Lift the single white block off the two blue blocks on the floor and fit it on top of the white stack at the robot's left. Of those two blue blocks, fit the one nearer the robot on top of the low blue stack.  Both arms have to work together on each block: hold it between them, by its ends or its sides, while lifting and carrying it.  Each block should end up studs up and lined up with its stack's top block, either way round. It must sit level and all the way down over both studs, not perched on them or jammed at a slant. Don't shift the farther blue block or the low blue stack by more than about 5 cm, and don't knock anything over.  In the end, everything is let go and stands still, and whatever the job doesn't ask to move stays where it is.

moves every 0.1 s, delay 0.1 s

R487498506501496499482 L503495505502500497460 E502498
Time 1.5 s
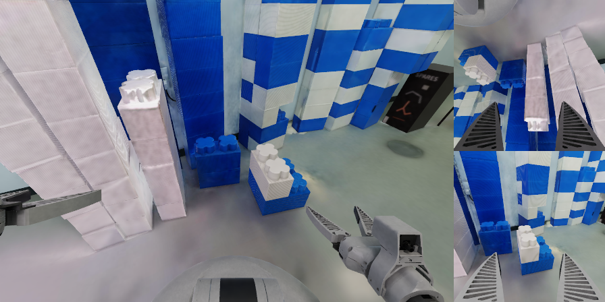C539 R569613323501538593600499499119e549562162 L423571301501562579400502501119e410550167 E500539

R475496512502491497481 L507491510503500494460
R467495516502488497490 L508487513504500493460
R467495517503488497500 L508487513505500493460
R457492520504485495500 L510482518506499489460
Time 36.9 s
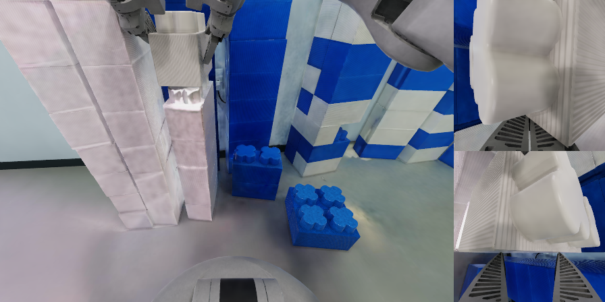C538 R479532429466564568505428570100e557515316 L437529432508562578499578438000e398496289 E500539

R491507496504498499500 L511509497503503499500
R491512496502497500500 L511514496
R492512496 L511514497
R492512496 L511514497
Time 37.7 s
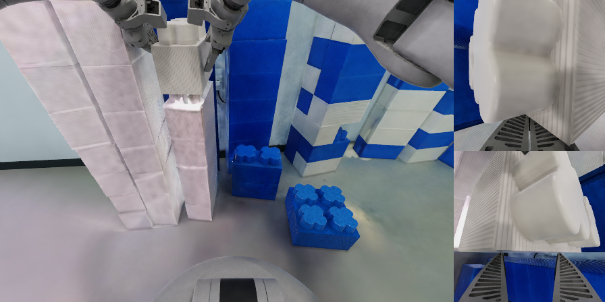C538 R479539429466561571504425566100e562521317 L437536432508559580500580440000e395501288 E500539

R491515495 L511517497
R491515496 L511517497
R491514496 L511516498
R491513496 L511515498
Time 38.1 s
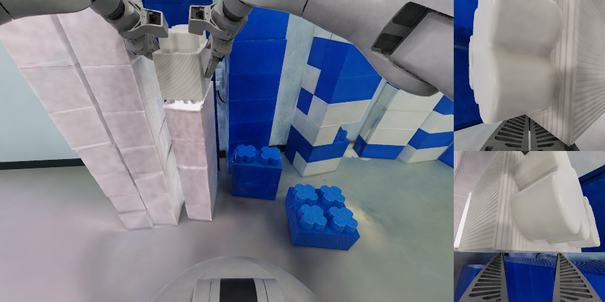C538 R479544429466561571504425566100e563525317 L437542432508559580500580441000e394503288 E500539

R491513496 L511515497
R491512495 L511514497
R491508495 L511510497
R491503496 L511505497
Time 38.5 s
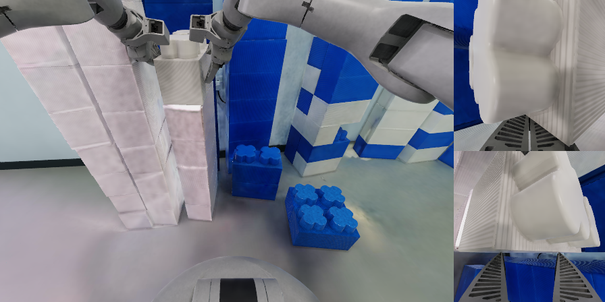C538 R479549429466561571504425566100e564527317 L437546432508559580500580441000e393504288 E500539

R491501496 L511503497
R491501496 L511503497
R491501496 L511503497
R491501496 L511503497
R491501496 L511503497
R491501496 L511503497
R491501496 L511503497
R491501496 L511503497
R491501496 L511503497
R491501496 L511503497
R491501496 L511503497
R494501495 L506503498500502500500
R497501495 L502503498500501501500
R499501496 L498503498
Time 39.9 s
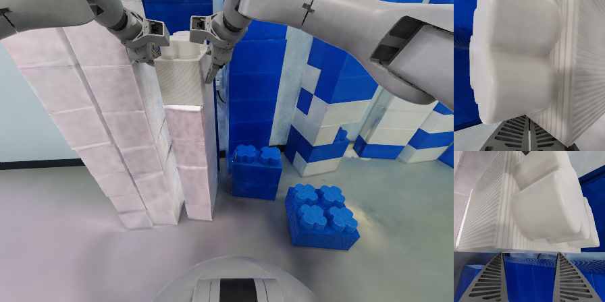C538 R479549429466561571504425566100e565528317 L437546432509559580500581441000e393505288 E500539

R501501497 L493503499499500502500
R504500494 L490501496500499502500
R505498492 L488499494
R505494482 L489494483
